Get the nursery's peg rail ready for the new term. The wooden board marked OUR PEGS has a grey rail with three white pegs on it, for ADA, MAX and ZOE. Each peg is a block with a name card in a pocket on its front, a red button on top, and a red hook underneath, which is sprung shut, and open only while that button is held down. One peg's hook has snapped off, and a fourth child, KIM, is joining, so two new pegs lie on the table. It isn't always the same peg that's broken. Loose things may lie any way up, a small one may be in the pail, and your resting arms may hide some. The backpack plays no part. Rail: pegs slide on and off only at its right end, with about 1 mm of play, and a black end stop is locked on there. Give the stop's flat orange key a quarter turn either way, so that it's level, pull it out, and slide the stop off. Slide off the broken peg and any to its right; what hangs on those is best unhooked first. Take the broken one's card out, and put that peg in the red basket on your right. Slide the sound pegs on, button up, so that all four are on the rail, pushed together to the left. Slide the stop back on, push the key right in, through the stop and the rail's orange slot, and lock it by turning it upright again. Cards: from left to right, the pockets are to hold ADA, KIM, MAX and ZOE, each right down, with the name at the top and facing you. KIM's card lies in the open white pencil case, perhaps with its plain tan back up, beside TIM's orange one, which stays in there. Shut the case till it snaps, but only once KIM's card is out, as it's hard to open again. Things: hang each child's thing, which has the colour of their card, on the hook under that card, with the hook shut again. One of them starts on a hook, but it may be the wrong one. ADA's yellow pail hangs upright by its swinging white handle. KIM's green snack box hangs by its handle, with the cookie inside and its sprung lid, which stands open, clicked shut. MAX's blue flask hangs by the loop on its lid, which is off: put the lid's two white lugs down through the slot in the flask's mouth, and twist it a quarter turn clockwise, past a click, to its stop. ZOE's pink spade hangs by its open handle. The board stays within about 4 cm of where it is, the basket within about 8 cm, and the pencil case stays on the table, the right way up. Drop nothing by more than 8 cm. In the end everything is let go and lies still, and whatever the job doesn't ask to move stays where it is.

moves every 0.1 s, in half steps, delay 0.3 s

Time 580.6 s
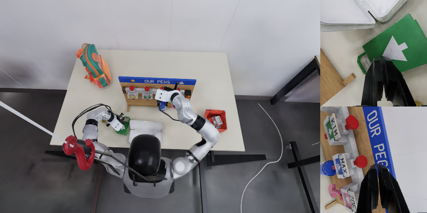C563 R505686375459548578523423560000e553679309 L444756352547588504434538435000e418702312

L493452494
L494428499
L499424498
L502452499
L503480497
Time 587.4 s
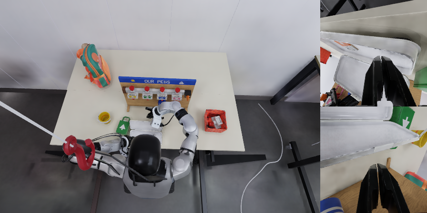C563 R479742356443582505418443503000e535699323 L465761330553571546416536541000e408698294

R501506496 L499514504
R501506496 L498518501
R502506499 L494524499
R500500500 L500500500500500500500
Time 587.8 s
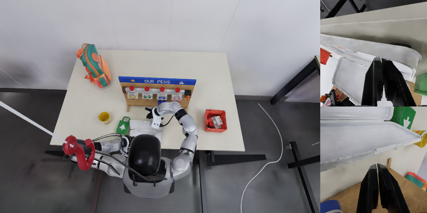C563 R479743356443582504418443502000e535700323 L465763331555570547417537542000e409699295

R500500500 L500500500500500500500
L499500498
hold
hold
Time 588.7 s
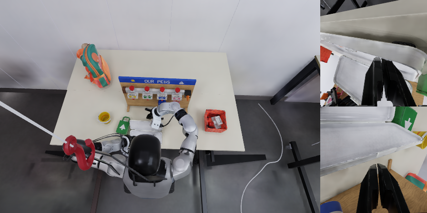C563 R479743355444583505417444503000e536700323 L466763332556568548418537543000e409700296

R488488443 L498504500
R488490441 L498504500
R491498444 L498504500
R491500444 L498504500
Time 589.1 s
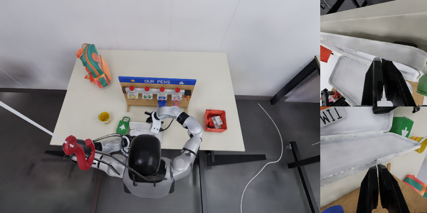C563 R479742347444583505417444503000e543699321 L466763332556568548418538543000e409700296

R493508447
R494512451
R495508470 L490478491
R497502487 L483456485
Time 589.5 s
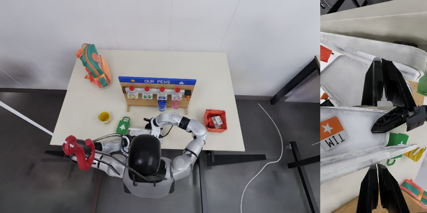C563 R478742337443582504418443503000e547700319 L467763332556568548418538543000e409699295

L470438478
L469432476501502494500
L466446479
L462458486501504494500
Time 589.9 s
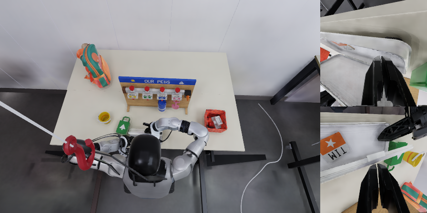C563 R477743333443582504418443503000e548701318 L462760330553570548416535542000e408695292

L448466495501504494500
L434470502
R498512483 L458480504
R498524468 L484488506
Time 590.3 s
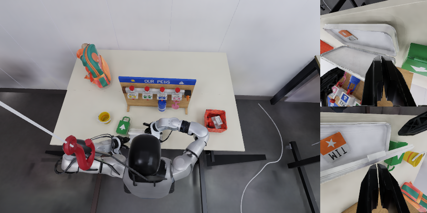C563 R477744333443582504418443503000e549701317 L454751327554570547417536542000e409684282

R497522470 L499494506
R498526475 L499494506
R499528479 L498494508
R500532477 L498494508
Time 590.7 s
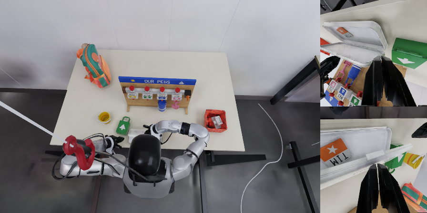C563 R477745330442582504418442503000e549703317 L448749326555569546417537542000e411680278

R499524481 L499494506
R498522483 L499496504
R498520485
R498520485
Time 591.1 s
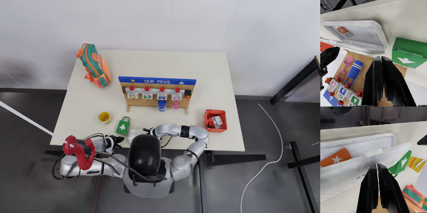C563 R477750327442582505418442503000e550705316 L448748327555569547418538542000e411680278

R499520487
R499520487
R500518485
R502516486
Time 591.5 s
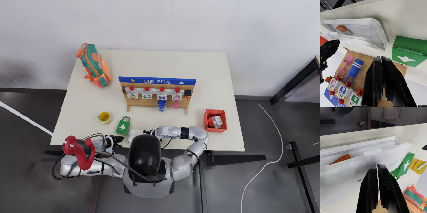C563 R477752326442582505419442503000e550707316 L448748327556568547418537543000e411680278

R501512488
R501510490
R501508490
R502508490
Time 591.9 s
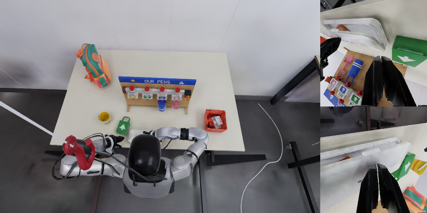C563 R476754325442581506419441503000e550708315 L448748327556568547418537543000e411680278

R502508490
R502508492
R501506494
R501504496
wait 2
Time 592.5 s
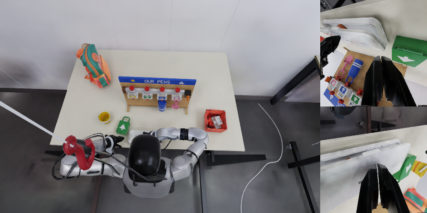C563 R477755324443582505418443503000e550708315 L448748327556568547418538543000e411680278

hold
R500496502
hold
hold
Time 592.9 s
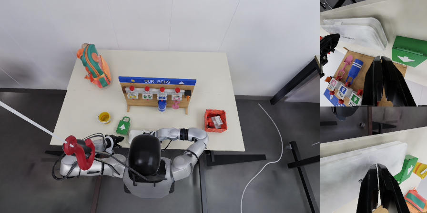C563 R477755324443582504418443503000e550708315 L448748327556568547418538543000e411680278

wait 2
R500504502
R500510502
R500516502
R500520500
R500522498
R502522499
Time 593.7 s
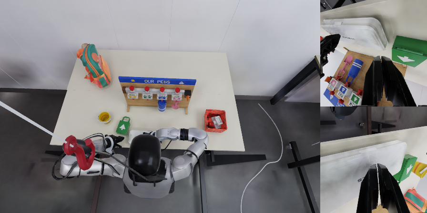C563 R477755324442581505419442503000e550709315 L448748327556568547418538543000e411680278

R502524499
R502526499
R507532498495502495500
R510536494493502494500
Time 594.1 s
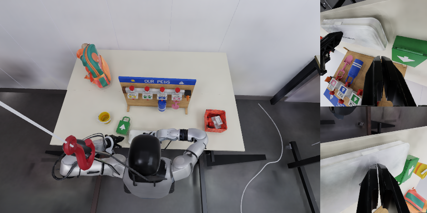C563 R476757324441581505419441502000e549710315 L448748327556568547418538543000e411680278

R515534491494502492500
R517534492495502488500
R500500500500500500500
hold
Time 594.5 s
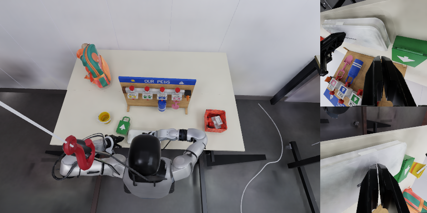C563 R473757325437577506423437501000e549711315 L448748327556568547418538543000e411680278

R502504499
R505506503
R508480502
R512454501
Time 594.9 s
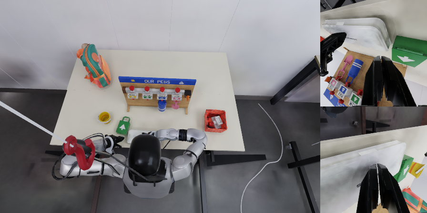C563 R473757325437577506423436500000e549711315 L448748327556568547418538543000e411680278

R509430496
R506426493
R502452492
R501478494
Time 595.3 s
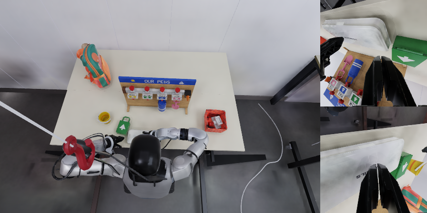C563 R475751326438578507422438500000e550708315 L448748327556568547418538543000e411680278

R500496498
hold
hold
hold
